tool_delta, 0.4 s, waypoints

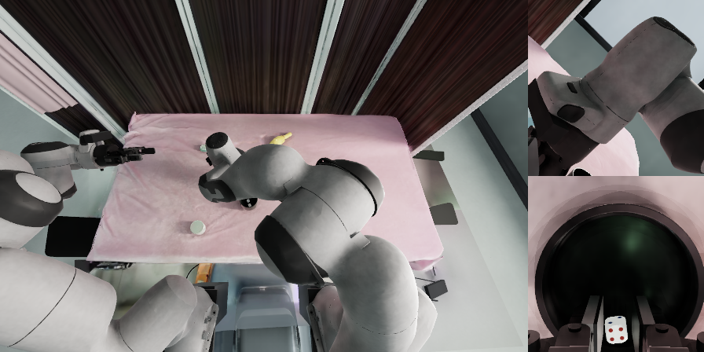R -143 853 364, 0 100 0, 78 0 63, 17. L -404 614 368, 100 -1 5, 3 -71 -70, 85. Camera 877, 0 91 42, 100 0 0

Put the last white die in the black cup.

R496500498500500501500 L500500501500500500499
